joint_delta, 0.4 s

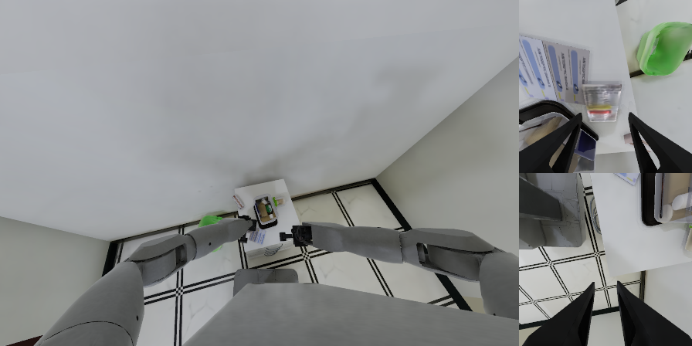R joints -37 -43 100 91 -6 -47 21, 327 -154 137, 8 0 -100, 100 5 8, 33. L joints 28 27 -85 -60 -90 -22 31, 423 131 34, 19 -2 -98, 14 99 1, 71. Torso joints -65. Base. Camera 160 58 1074, 54 -1 -84, 0 -100 0

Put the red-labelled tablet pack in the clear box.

L501484499533497502483502 B500500500
